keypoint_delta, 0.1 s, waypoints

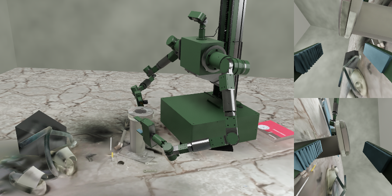R -38 745 1872, 12 -10 -99, -20 -98 7, 86. L -53 743 1579, -57 -9 82, 12 97 19, 86. Camera 1008, 0 34 94, 100 0 0

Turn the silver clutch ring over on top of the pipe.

R492492488509505504522502501 L487494501509505504516502515
